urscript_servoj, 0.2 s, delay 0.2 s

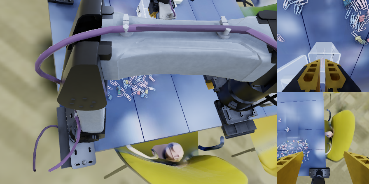R joints -13 77 96 -83 -6 -11, 276 -353 304, 46 1 -89, 0 -100 -2, 93. L joints -25 116 93 -66 0 68, 354 144 78, 1 0 -100, -100 6 -2, 7. Camera -91 -434 626, 43 34 -84, 90 -22 38
servoj([-0.2225, 1.3522, 1.6838, -1.4422, -0.1126, -0.1859]) # right
rq_move(0) # right
servoj([-0.4404, 2.0332, 1.6298, -1.1500, -0.0024, 1.1898]) # left
rq_move(237) # left

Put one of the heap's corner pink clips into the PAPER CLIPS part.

servoj([-0.4363, 2.0552, 1.6060, -1.1345, -0.0048, 1.1955]) # left
rq_move(245) # left
